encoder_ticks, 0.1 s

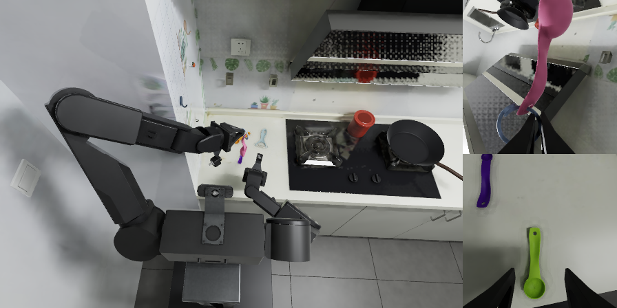R joints -19 21 53 -105 -8 -66 83, 391 -145 96, 48 -9 -87, -20 -98 -1, 48. L joints -33 -162 53 129 -14 -10 -20, 336 -61 530, 50 -77 -40, 70 63 -34, 6. Camera -185 -45 1271, 51 1 -86, 5 -100 1
1831,2287,2647,854,1955,1300,2992,48,1667,202,2652,3514,1891,1936,1820,6

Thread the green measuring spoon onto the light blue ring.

1829,2276,2670,880,1927,1285,2967,48,1667,202,2652,3514,1891,1936,1820,0
